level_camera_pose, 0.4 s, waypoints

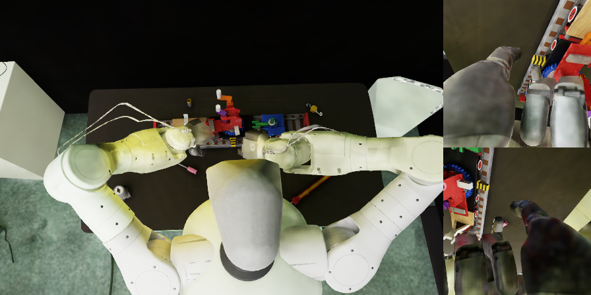R 93 1057 343, 9 96 26, 91 3 -42, 22, tips -31 -81 198, -27 -107 197, -15 -76 99, 4 -80 92, 22 -87 79. L -66 1136 388, 5 100 -6, 54 2 84, 28, tips -34 86 194, -32 121 194, -12 79 97, 5 80 91, 24 86 80. Camera 1301, -1 95 32, 100 1 0
R523764336509596526591503458022t500500500i500500500m500500500r500500500l500500500 L483784347505600494554502584028t500500500i500500500m500500500r500500500l500500500

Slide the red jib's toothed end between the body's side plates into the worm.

R535770332505599515587503451025 L480795339501600498551501586030i500499500
